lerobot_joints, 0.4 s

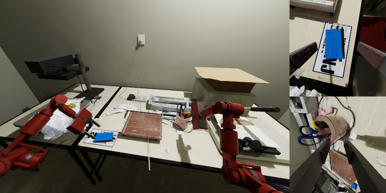R joints 143 -90 -82 -84 2 103 89, 624 -313 154, 56 8 -82, -83 11 -55, 31. L joints -135 -70 111 -69 -61 97 69, 573 350 97, 3 -52 -85, -100 -6 0, 94. Torso joints 580. Base. Camera 107 1 679, 85 0 -53, 0 -100 0
{"right_j1.pos": 142.5, "right_j2.pos": -90.3, "right_j3.pos": -82.3, "right_j4.pos": -84.3, "right_j5.pos": 1.8, "right_j6.pos": 103.0, "right_j7.pos": 89.4, "right_grip.pos": 32, "left_j1.pos": -135.0, "left_j2.pos": -70.0, "left_j3.pos": 110.8, "left_j4.pos": -68.9, "left_j5.pos": -60.7, "left_j6.pos": 97.4, "left_j7.pos": 68.7, "left_grip.pos": 100, "t1.pos": 579.9, "forward.pos": 0.0, "left.pos": 0.0, "turn_left.pos": 0.0}

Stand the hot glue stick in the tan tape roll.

{"right_j1.pos": 135.5, "right_j2.pos": -97.1, "right_j3.pos": -102.1, "right_j4.pos": -86.0, "right_j5.pos": -6.0, "right_j6.pos": 101.6, "right_j7.pos": 75.5, "right_grip.pos": 32, "left_j1.pos": -135.0, "left_j2.pos": -70.0, "left_j3.pos": 110.8, "left_j4.pos": -68.9, "left_j5.pos": -60.6, "left_j6.pos": 97.4, "left_j7.pos": 68.7, "left_grip.pos": 100, "t1.pos": 579.9, "forward.pos": 0.0, "left.pos": 0.0, "turn_left.pos": 0.0}
